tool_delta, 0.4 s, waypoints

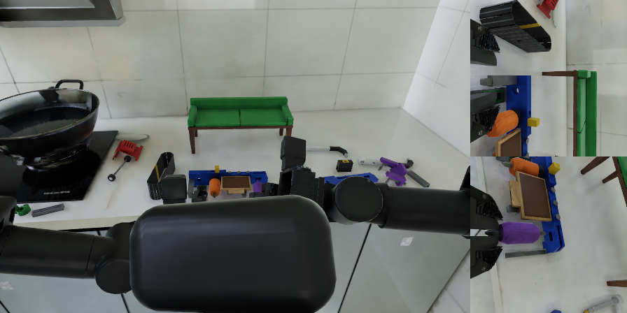R 69 525 577, -20 69 70, 97 26 3, 8. L -127 520 601, -3 26 97, 100 0 3, 34. Camera 562, 0 55 83, 100 0 0

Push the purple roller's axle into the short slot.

R501501507500500500492 L500500500500500500502
